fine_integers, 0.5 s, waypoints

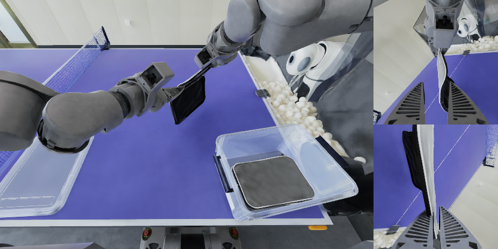R 633 -69 363, 74 9 -67, 50 59 63, 13. L 487 62 371, 86 -40 -32, -51 -61 -60, 59. Base. Head 0 49. Camera 50 25 650, 66 -1 -75, -1 -100 0
63271,-6872,36308,10284,21420,5751,1325,48698,6245,37139,-20672,13002,-17300,5913,0,0,0,-20,8469

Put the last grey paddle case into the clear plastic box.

62800,-6804,36053,10567,21324,5604,0,48292,6245,36087,-20930,13091,-17102,6018,-14,-6,-2,-16,8460
